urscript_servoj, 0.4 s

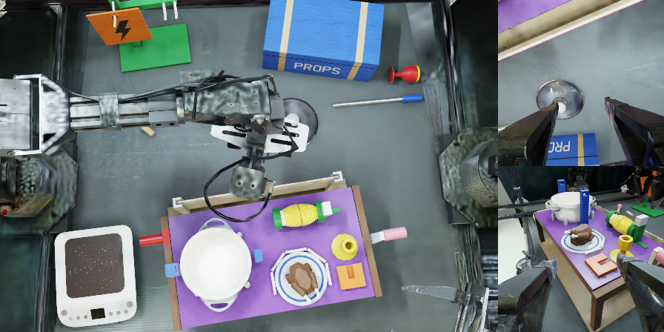R joints 81 10 36 -78 95 138, -241 -219 202, 34 94 -9, 94 -34 1, 63. L joints 5 23 -18 -1 82 106, 45 -9 159, -2 -2 -100, 21 98 -2, 50. Camera -163 12 949, 21 1 -98, -2 -100 -1
servoj([1.4131, 0.1731, 0.6308, -1.3615, 1.6539, 2.4017]) # right
rq_move(2) # right
servoj([0.0906, 0.4082, -0.3093, -0.0261, 1.4348, 1.8559]) # left
rq_move(55) # left

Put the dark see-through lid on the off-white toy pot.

rq_move(1) # right
servoj([0.1458, 0.5430, -0.4234, -0.0128, 1.4174, 1.8326]) # left
